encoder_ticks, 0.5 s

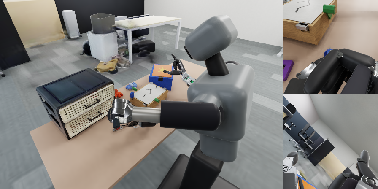R joints -15 -18 -10 -114 25 -8 -23, 392 -279 241, 88 32 35, -4 -69 73, 104, tips 23 -34 158, 11 101 145, -2 34 79, -16 33 80, -26 24 71. L joints -91 52 -115 -96 -102 25 38, 287 73 33, 22 -86 -47, -97 -25 0, 13, tips -24 31 159, -10 53 146, 2 34 81, 17 33 81, 27 23 72. Camera -56 613 679, 49 -64 -59, -80 -61 0
1879,1840,1931,754,2334,1952,1784,104,23,-34,158,11,101,145,-2,34,79,-16,33,80,-26,24,71,1012,2637,744,951,892,2332,2476,13,-24,31,159,-10,53,146,2,34,81,17,33,81,27,23,72

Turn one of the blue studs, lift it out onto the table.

1879,1840,1931,754,2334,1952,1784,104,23,-34,158,11,101,145,-2,34,79,-16,33,80,-26,24,71,1023,2631,741,960,880,2343,2482,0,-24,31,159,-10,52,146,2,34,81,17,33,81,27,23,72
